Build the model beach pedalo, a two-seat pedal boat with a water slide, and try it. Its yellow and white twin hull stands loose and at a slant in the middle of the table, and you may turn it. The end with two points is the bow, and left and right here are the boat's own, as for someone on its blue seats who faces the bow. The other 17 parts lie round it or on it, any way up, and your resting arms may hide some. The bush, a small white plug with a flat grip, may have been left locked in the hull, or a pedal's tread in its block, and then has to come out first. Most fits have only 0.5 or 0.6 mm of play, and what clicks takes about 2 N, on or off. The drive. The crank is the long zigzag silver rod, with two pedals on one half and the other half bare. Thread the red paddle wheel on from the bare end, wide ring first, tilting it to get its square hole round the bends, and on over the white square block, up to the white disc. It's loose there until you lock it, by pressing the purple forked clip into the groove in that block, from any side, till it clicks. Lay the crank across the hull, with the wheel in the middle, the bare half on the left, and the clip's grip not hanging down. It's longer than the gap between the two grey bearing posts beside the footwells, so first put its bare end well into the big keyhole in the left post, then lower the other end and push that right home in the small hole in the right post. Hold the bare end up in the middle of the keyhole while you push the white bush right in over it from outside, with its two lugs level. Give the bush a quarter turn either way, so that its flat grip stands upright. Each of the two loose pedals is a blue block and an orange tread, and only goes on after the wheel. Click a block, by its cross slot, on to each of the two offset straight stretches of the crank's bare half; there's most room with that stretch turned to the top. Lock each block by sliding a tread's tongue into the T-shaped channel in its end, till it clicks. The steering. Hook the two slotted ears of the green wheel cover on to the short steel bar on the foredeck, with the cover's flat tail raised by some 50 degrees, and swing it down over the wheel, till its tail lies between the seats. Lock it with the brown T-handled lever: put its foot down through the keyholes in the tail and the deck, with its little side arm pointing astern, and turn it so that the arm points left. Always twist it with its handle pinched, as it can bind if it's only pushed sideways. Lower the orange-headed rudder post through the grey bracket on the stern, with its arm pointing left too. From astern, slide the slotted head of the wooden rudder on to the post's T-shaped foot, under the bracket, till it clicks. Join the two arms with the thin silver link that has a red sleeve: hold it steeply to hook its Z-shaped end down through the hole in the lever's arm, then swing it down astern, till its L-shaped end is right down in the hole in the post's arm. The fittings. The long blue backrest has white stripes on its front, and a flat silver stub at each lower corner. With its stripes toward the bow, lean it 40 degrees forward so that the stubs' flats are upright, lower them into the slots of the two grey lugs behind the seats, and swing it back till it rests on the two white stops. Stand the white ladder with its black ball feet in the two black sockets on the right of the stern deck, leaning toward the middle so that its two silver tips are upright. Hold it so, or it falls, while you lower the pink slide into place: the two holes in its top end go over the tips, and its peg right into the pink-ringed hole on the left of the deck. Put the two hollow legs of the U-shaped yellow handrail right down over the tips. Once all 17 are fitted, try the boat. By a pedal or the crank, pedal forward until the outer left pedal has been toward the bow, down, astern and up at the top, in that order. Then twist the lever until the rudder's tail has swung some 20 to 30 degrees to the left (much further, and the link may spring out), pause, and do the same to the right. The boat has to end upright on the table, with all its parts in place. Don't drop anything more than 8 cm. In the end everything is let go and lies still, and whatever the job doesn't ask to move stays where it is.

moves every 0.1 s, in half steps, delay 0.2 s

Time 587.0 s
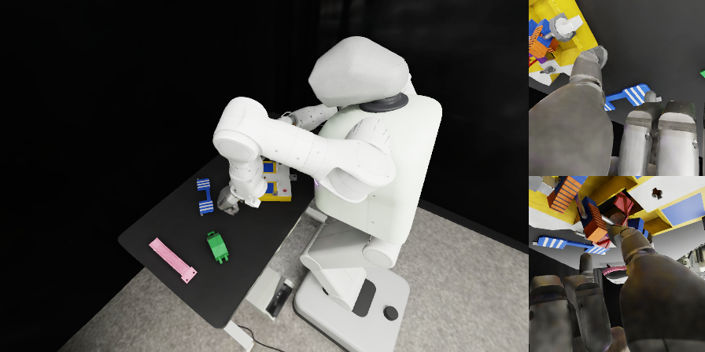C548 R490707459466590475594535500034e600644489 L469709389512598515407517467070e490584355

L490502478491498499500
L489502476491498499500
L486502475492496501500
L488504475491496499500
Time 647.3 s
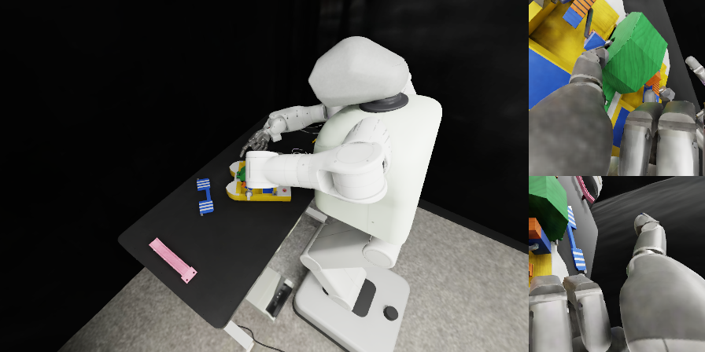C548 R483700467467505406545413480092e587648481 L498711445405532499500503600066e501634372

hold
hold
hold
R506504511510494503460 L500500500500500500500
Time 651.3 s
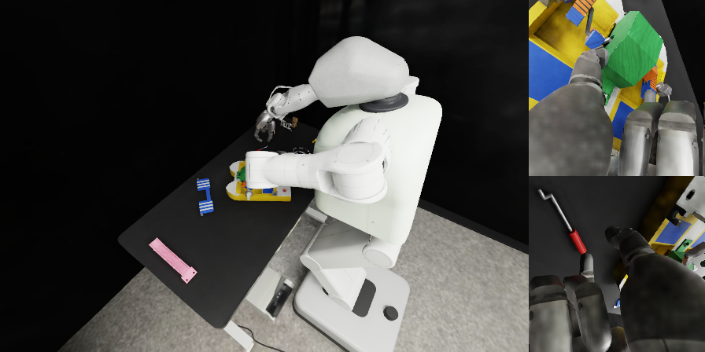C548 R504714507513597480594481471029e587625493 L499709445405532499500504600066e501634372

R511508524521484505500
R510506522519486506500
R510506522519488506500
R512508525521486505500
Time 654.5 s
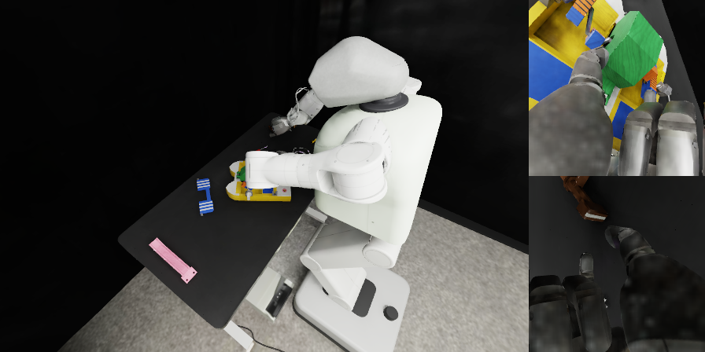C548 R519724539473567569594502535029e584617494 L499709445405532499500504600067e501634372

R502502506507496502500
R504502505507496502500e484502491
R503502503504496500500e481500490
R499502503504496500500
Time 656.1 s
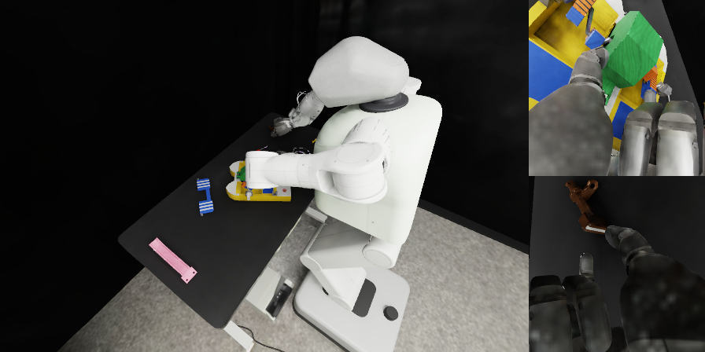C548 R521725542467560573591500541029e580620491 L499709445405532499500504600067e501634372

hold
R498504507502500499489
R496508512502500499489
R495512510499498498495
R495510508
R497508508
R497508508
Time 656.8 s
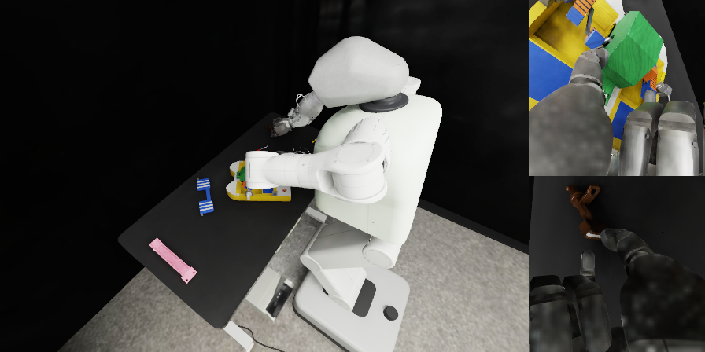C548 R520726544467560573591499542019e580622491 L499709445405532499500504600067e501634372

R497508508
R498506505
R498506505
R498506505e490510491
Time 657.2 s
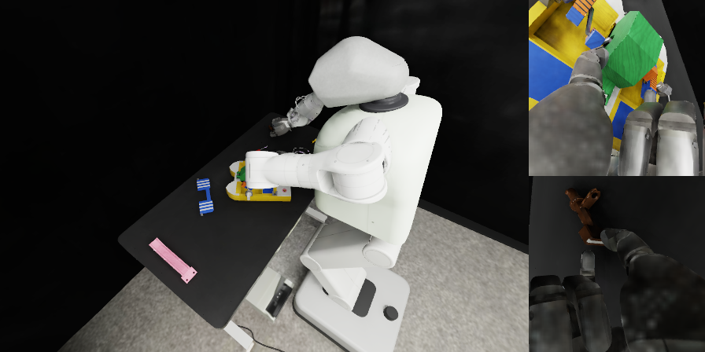C548 R519727546467560573591499542019e580625490 L499709445405532499500504600067e501634372

R499506503499500498500e490510491
R496502501
R498504505
R498504505
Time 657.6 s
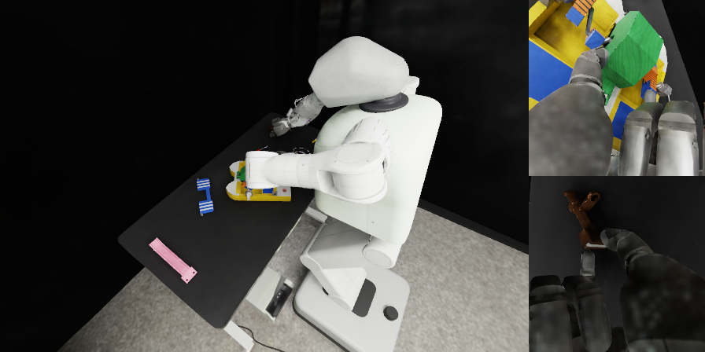C548 R519728547467560572591499542019e579628488 L499709445405532499500504600067e501634372

R499506503
R497504503
R497506503
R497506503
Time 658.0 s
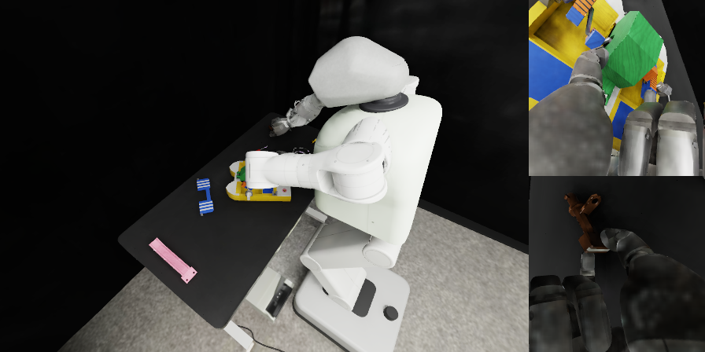C548 R518729548467561573591499542019e580630488 L499709445405532499500504600067e501634372

R499506503
R498504505
R499502503
hold
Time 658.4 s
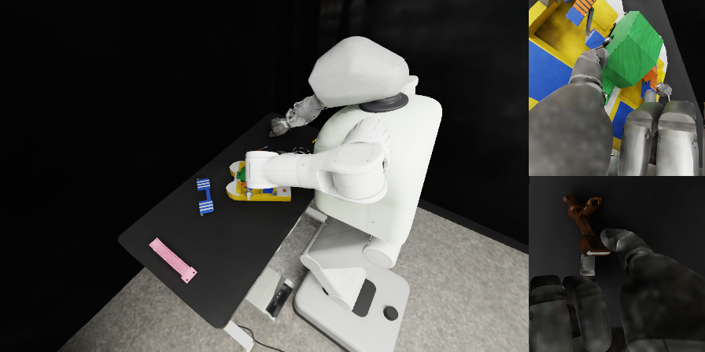C548 R518730549467560573591499542019e580632487 L499709445405532499500504600067e501634372

hold
hold
hold
R500500500500500500482
R500500500500500500482
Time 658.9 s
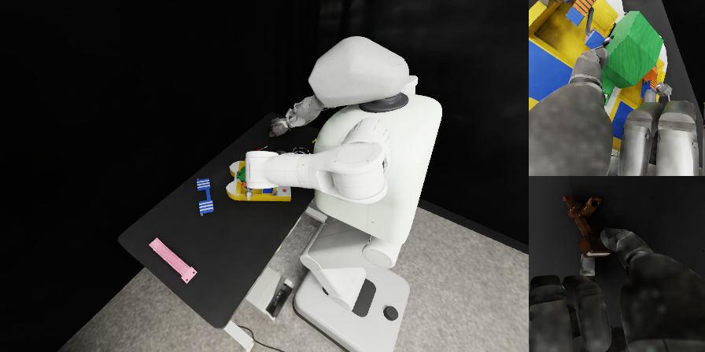C548 R518730549467561572591499542019e580633487 L499709445405532499500504600067e501634372

R500500500500500500492
R500500500500500500492
R500500500500500500492
R500496500
R500494500
R501486502
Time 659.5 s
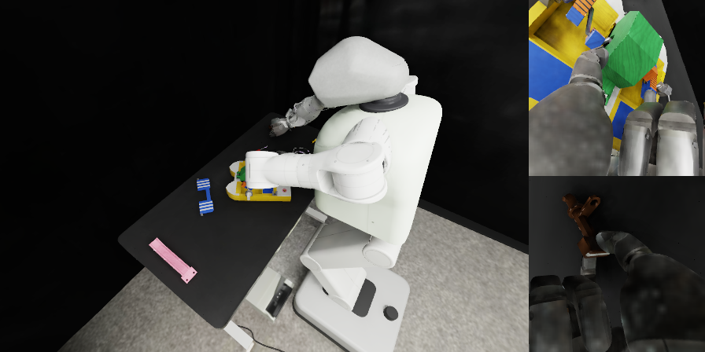C548 R518730549467561572591499542011e580632487 L499709445405532499500504600067e501634372

R500482500
R499474503
R501472502
R499480503
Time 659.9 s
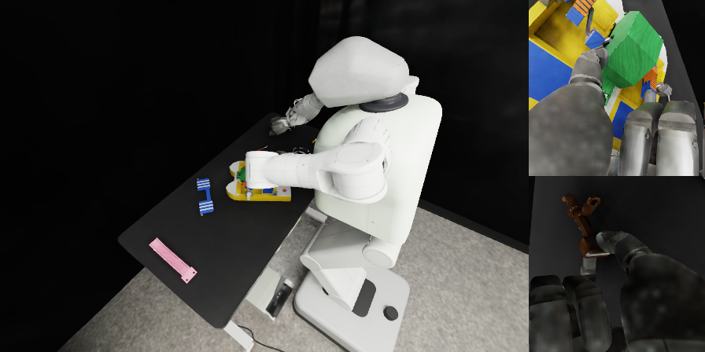C548 R518727548467561572591499542011e579628488 L499709445405532499500504600067e501634372

R498494501
hold
hold
hold
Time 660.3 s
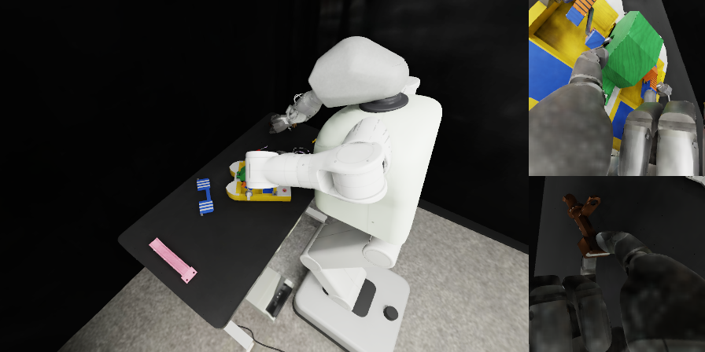C548 R518724549467561572591499542011e579625489 L499709445405532499500504600067e501634372

hold
L501490504502500499527
L505478507501498497527
L503472507501498497514
L504472509
L503478507501500497500
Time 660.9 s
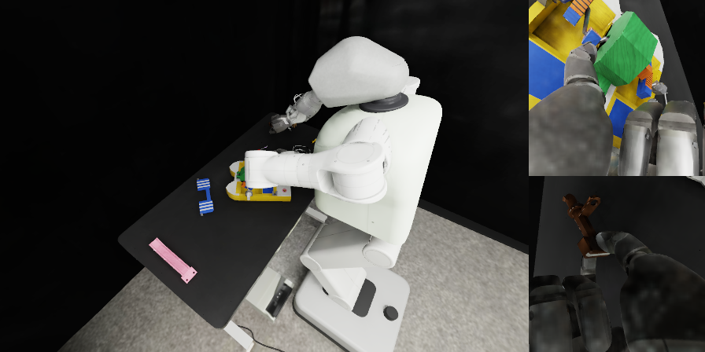C548 R518724549467561572591499542011e579625489 L500706446406533499500503600092e500633372

L494480507503498497500
L484480508
L482480509503500497500e491464510
L482480509e489460511
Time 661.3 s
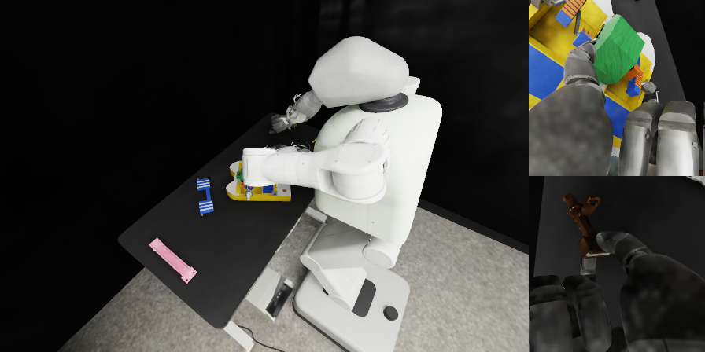C548 R518724549467561572591499542011e579625489 L499701448406535499499501600092e499629372

L481476512503500497500
L483478511
L481480507501498497500
L483482506503498497500
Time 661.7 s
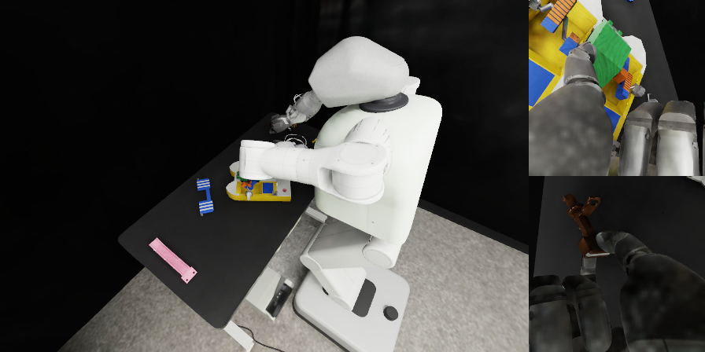C548 R518724549467561572591499542011e579625489 L495697450407537499499500600092e497623373

L484480508e494466507
L486478508503500497500e495460508
L485474512503502497500
L484476508503500497500
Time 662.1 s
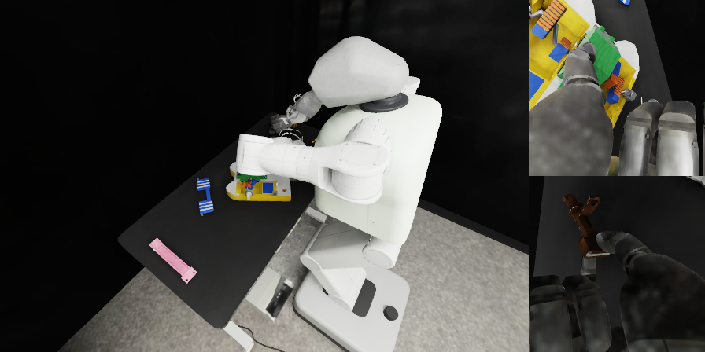C548 R518724549467561572591499542011e579625489 L492693451408540499498498600092e496619373

L484476508503500497500
L486478508502500495500
L486478508
L486480508503500497500
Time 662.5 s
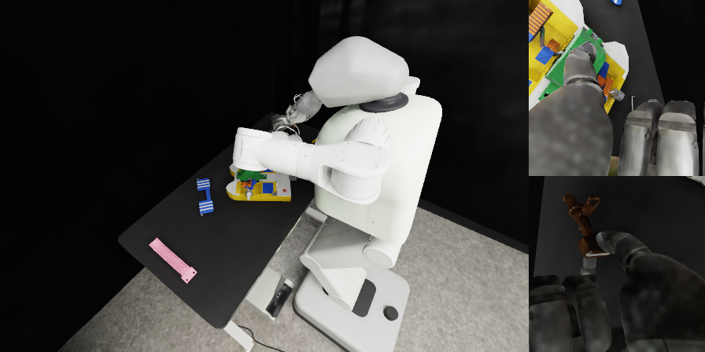C548 R518724549467561572591499542011e579625489 L489688453410543500498496600092e494613372

L488478507
L489476506503502497500
L490474508504502494500
L488474509504500494500e497470497
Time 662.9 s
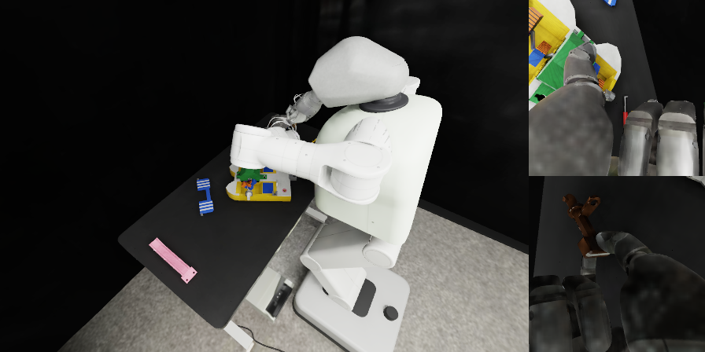C548 R518724549467561572591499542011e579625489 L486684455410544501499494600092e493609371

L488474509e497470499
L488472509503502497500
L490474508505502496500
L489476506503502497500
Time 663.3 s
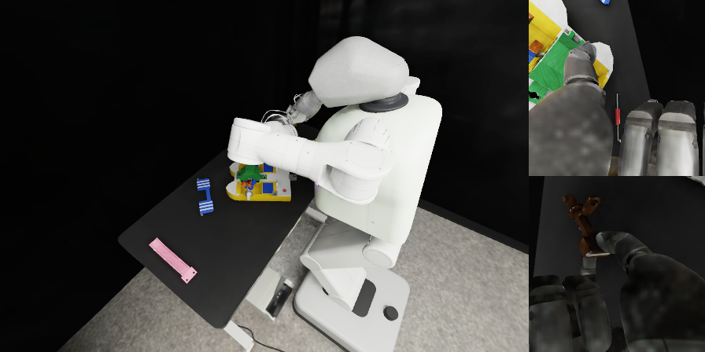C548 R518724549467561572591499542011e579625489 L484678456412548503499492600092e492604370

L492478507503502497500
L495474508505502496500
L497472508504502494500
L495472508504502494500
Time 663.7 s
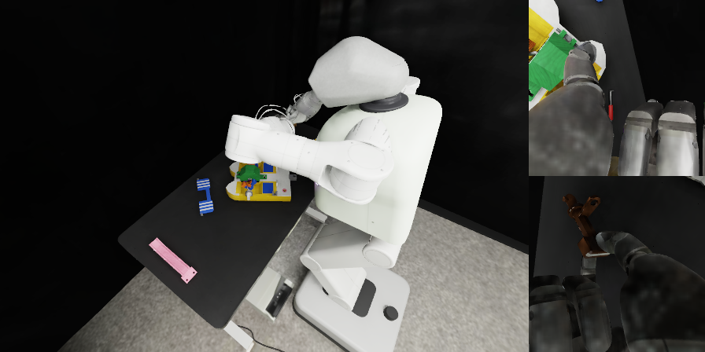C548 R518724549467561572591499542011e579625489 L482673458414550506501489599092e491600368

L493474509504502494500
L495474508504504494500
L495472508505504496500
L494476507505502496500
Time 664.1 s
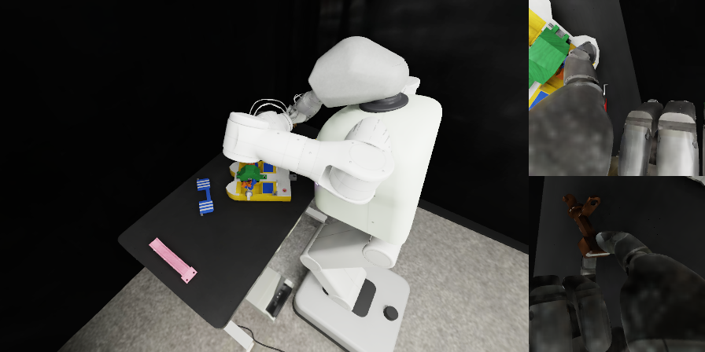C548 R518724549467561572591499542011e579625489 L481667460416554509502486599092e491597365

L498476507504502494500
L501474508506504493500e502476493
L501472508507506495500e501474491
L499472509507506495500
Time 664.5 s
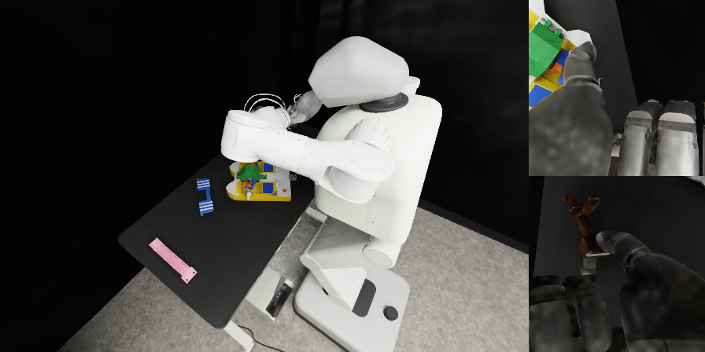C548 R518724549467561572591499542011e579625489 L481662462419557513504482598092e490594363

L499472509506504493500
L501472508506504493500
L502474510506506493500
L500480506503504497500
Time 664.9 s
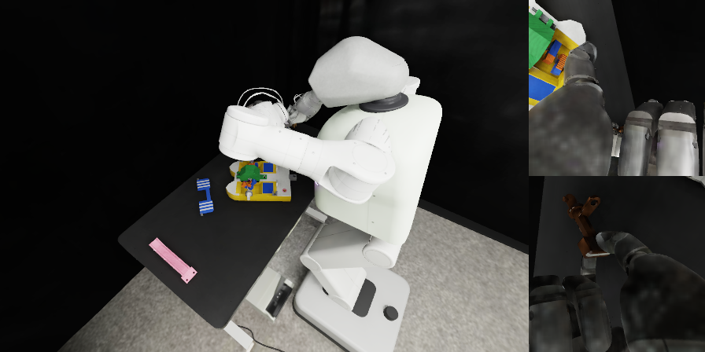C548 R518724549467561572591499542011e579624489 L481656463422560519507477597092e490590361

R498494490496500500493 L502482506503504497500
R497490480491502499493 L505482507506506493500
R495486476490502497493 L503482507506506493500
R495486476490502497493 L503482507505506496500e504480494
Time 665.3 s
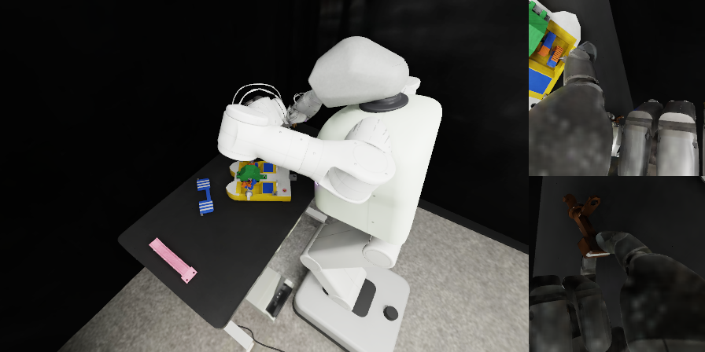C548 R518724547468562571591499542011e579623490 L482652465425561523509474596092e490588359

R495486476491504499493 L505480507507506495500e504478494
R497486475491504499493 L505478509507508495500
R495486476490504497493 L505480507507508495500
R497490486493502498493 L502486506503504497500
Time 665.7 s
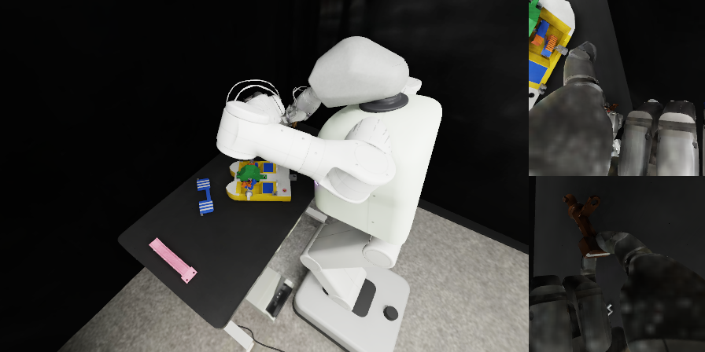C548 R517721541470569567592501540011e578616491 L483648467429564531513469594092e490586357

R496490484494502500493 L503492503503504497500
R497490475491502499493 L506492504505506496500
R495488474489502498493 L506492504504508494500
R495488476489504498493 L506492504504508494500
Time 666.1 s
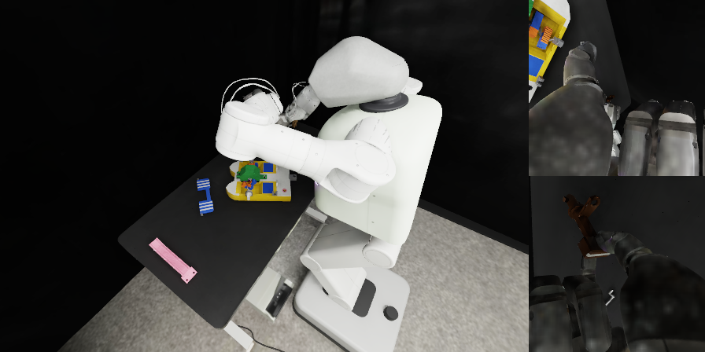C548 R516719537472573563593502538011e578612492 L484646468432564536516466593092e490585355

R495488476491504499493 L505492502505508496500e502486495
R495488476491502499493 L506492504505508496500e505484496
R495488474490502497493 L507490506505508496500
R496492484493502498493 L503496503503504497500
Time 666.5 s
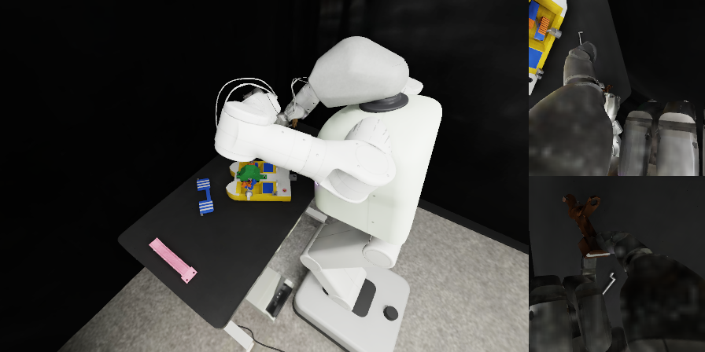C548 R516717532475577558593504536011e578608492 L485644468437566541520462590092e490584354

R496492484493502498493 L504502499503506497500
R497492475491502499493 L508506499502508495500
R496490474489502500493 L508508499502508495500
R496490474489504498493 L508508499502510495500e502492499
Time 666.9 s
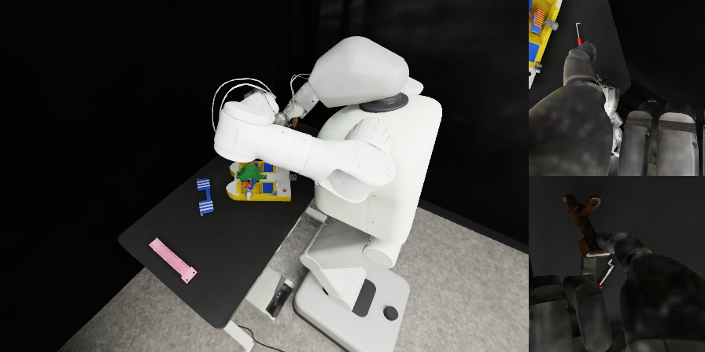C548 R515716528477581554594504534011e579605492 L486644469441566546523459588092e490584353

R495490474490504497493 L507510497502510495500e502490499
R495490474490502497493 L508506499503510497500
R496490474489502500493 L506508500503508497500
R495492476491504499493 L507516497500506496500
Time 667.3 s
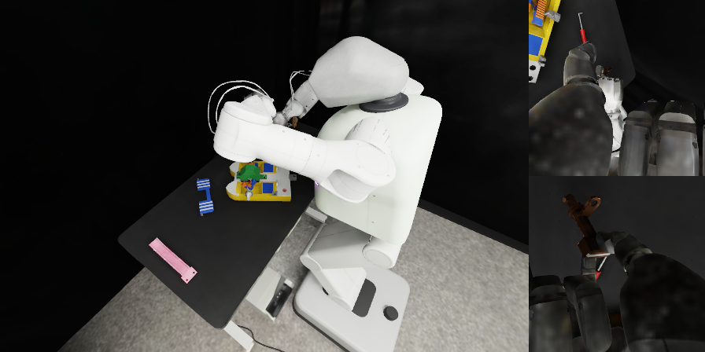C548 R514714522479585548595505531011e579602492 L488646469447567551528457586092e490583352

R495492476490504497493 L511524494499506496500
R495492476490502497493 L510526492497508497500
R497492475491502499493 L510526492497508497500e503494507
R497494475491502499493 L510526492499506496500e504492509
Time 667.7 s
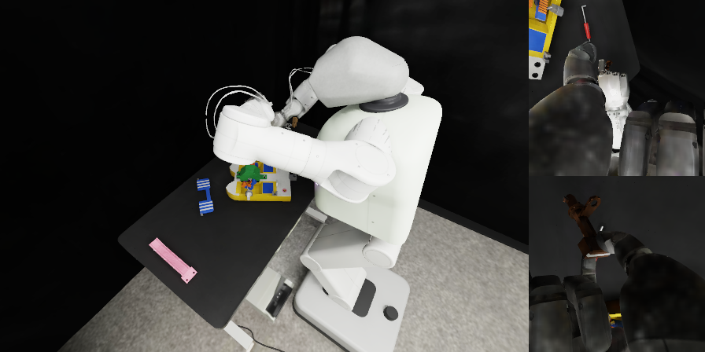C548 R513712516482589542596506528011e580599492 L491650468452569554532456584092e489585352

R495494476491502499493 L511524494499506496500
R495492476490502497493 L511524494498506494500
R497494480491502499493 L509520495499504496500
R497494480491502499493 L508520493497504499500
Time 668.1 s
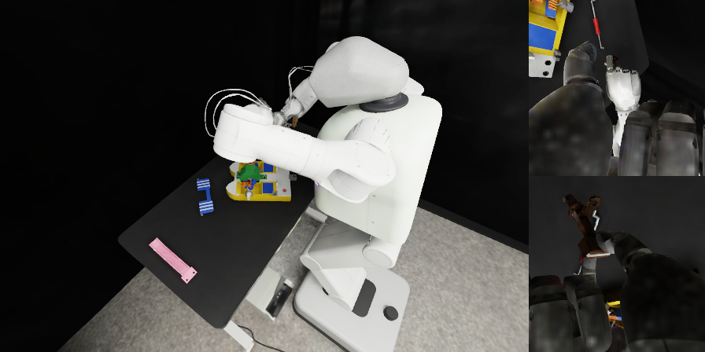C548 R513711511484592536596507526011e580598492 L493655466457571555534456583092e489585353

R498494477491504499493e493490494 L509524490495504498500e504492511
R496494478491504499493e492490495 L509526490495504498500e505492513
R495492476491502499493 L510522492497502499500
R495492474490502497493 L510524492497502497500
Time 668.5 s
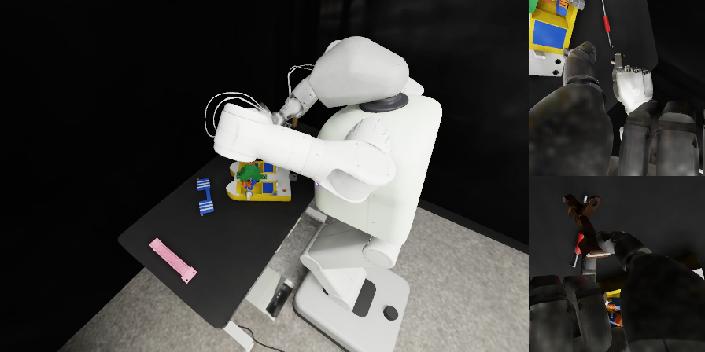C548 R512710507485594530597508523011e580596492 L494660464460574554536458583093e489585354

R495494476490502497493 L510526492497504497500
R497494475491502499493 L509526490495504498500
R499494479491502499493 L507524491e505494513
R497494480491502499493 L507522491497502497500e506492515
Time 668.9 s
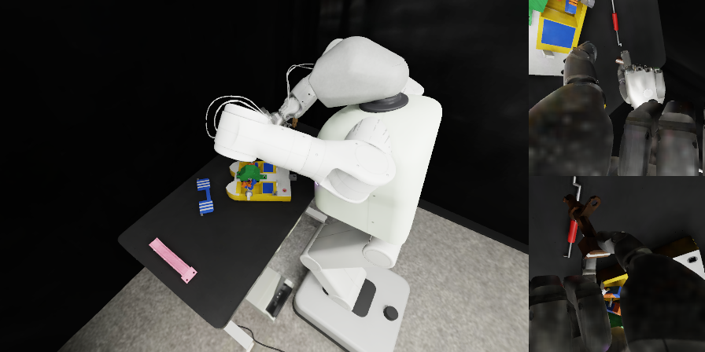C548 R511708501487596524597508521011e580595492 L496665462462576553537460584093e490586355

R496494478491502499493 L509522490495502498500
R495494476491502499493 L509524490495502498500
R497494475490502497493 L511526489495502498500
R497494475490502497493 L510526488495502498500
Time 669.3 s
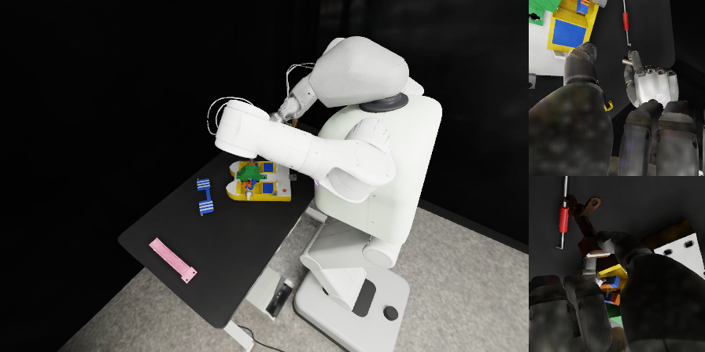C548 R511707498488597519598509519011e580595492 L498669460464578551537462584093e490586357

R495494476491504499493 L508526488495502498500
R495494476491504499493 L508524488495502498500
R496494478493502498493 L508522488e505494513
R498494477493502498493 L508522488495502498500e506494515
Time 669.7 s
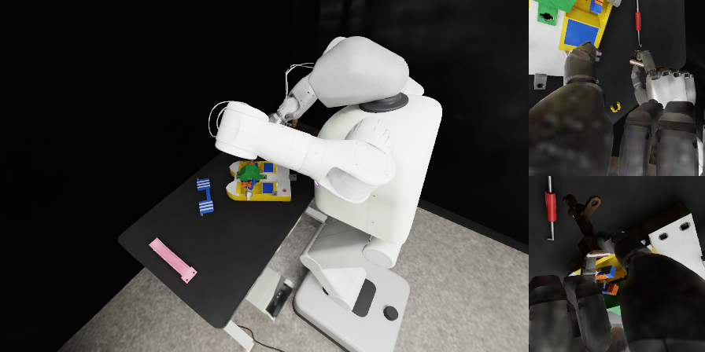C548 R510706492490599511598508516011e580594492 L500675458466581549538464585093e490587358

R498494477490502497493 L508522488495502498500
R496492478489502498493 L506524487495502498500
R495494476491502499493e493494494 L508524486495502498500
R497494475491502499493e492494495 L508522486494500500500
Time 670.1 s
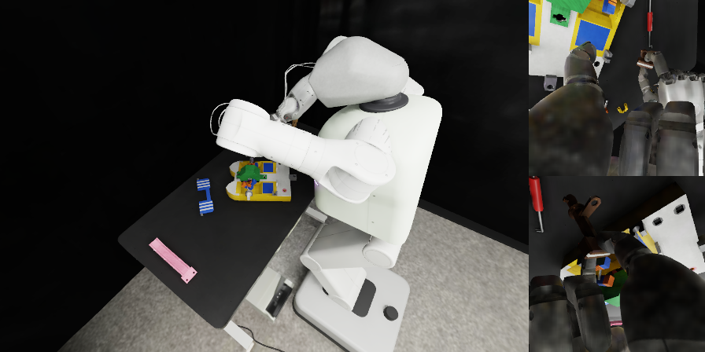C548 R509705487491600505599508514011e580594492 L501680455468583546538467586093e490587359

R495492476491502499493 L508524486494500500500
R497494475491502499493 L508524486495502498500
R498494477491502499493 L506522487
R496494478490502497493 L505520485495500498500e505496513
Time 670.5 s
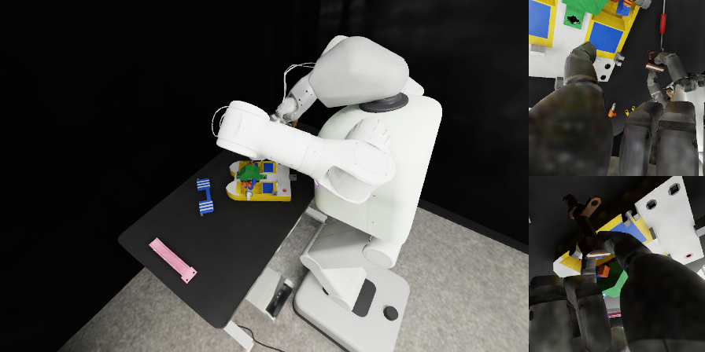C548 R509704483492600500599508512011e580593492 L503684453469585543539470587093e490588360

R496496478490502497493 L504522483493500498500e506494515
R497496475491502499493 L506522487494502500500
R497494475491504499493 L507522485496500500500
R497494475490504497493 L506522483495500498500
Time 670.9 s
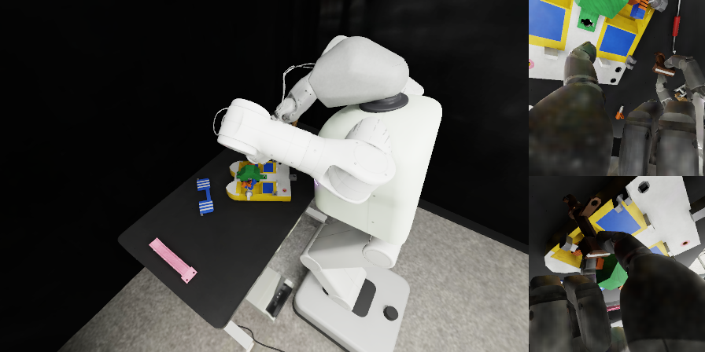C548 R508703477494600492599507509011e580594492 L504689449470587539539473588093e491589362

R497496475490502497493 L504524483493500498500
R497496475491502499493 L504524483494500500500
R498496477491502499493 L505520485496500500500
R497496480491502499493 L505520485496500500500
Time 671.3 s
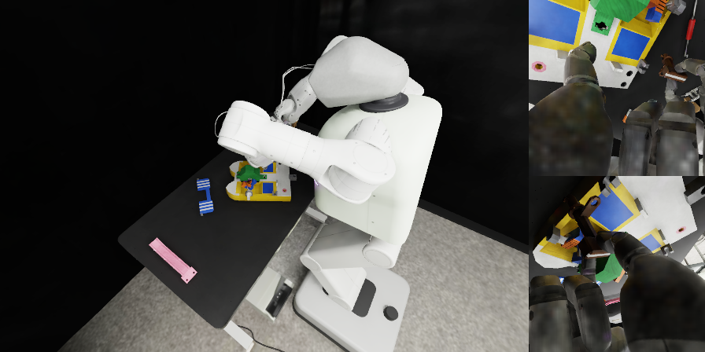C548 R507702472495599486600506506011e580594492 L505694446471589536539477589093e490591362

R498496477491502499493 L504522483494500500500
R497496475490502497493e492498495 L504522481494500500500e504500511
R497498475490502497493e489498493 L504522481493500498500e504500511
R495496476491502499493 L504520483
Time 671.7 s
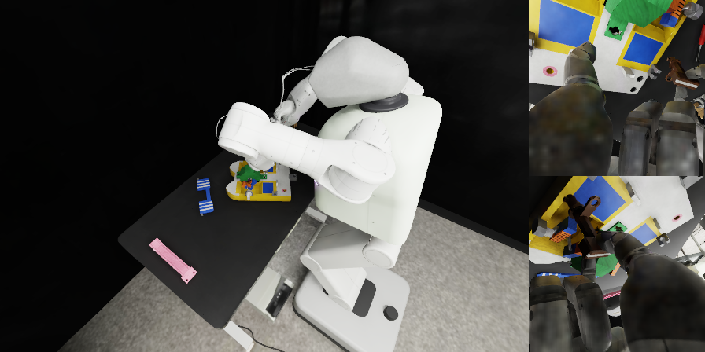C548 R507701468496598479600505504011e580595492 L506699442471590532539480590093e490592363

R497496475491502499493 L504522481496500500500
R497498475491502499493 L504522481494500500500
R498498477491502499493 L504520483494500500500
R498498477490502497493 L504520483494500500500
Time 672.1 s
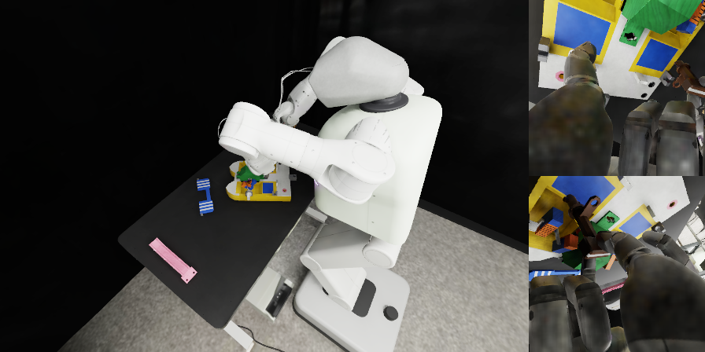C548 R506700463496596474600505502011e579595491 L506702439471591529539483591093e491593364

R497498475490502497493 L502520482494500500500
R497500475491502499493 L503522480496500500500
R497500475491502499493 L503522480496500500500
R495498476491504499493 L504520481494500500500e504502511
